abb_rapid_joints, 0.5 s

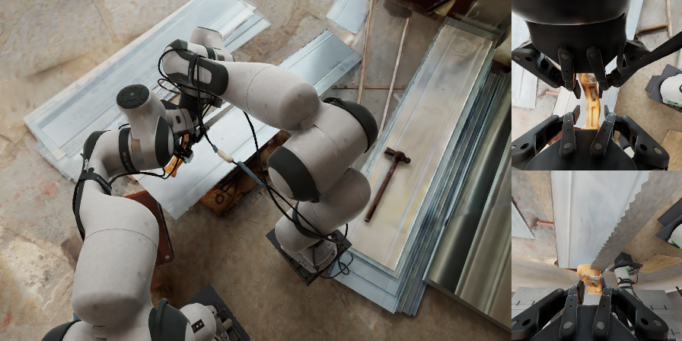R joints -4 -1 3 -124 39 97 49, 438 -93 447, -30 63 -72, -91 -42 0, 41. L joints -7 -7 -28 -124 -6 118 33, 417 -58 446, -1 -3 -100, -91 -42 2, 56. Camera -17 -17 1343, 25 -21 -94, -64 -77 0
T_ROB_R: MoveAbsJ [-4.1,-1.3,2.8,-124.3,39.3,97.4,48.8], vmax, fine, tool0;
T_ROB_R: g_MoveTo 41.1;
T_ROB_L: MoveAbsJ [-7.4,-7.1,-27.7,-124.0,-5.7,118.5,32.7], vmax, fine, tool0;
T_ROB_L: g_MoveTo 56.3;

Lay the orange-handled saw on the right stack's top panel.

T_ROB_R: MoveAbsJ [-6.4,-0.3,0.6,-123.2,37.1,95.0,45.8], vmax, fine, tool0;
T_ROB_R: g_MoveTo 0.9;
T_ROB_L: MoveAbsJ [-5.4,-7.5,-25.8,-115.4,-4.7,108.5,31.0], vmax, fine, tool0;
T_ROB_L: g_MoveTo 56.1;
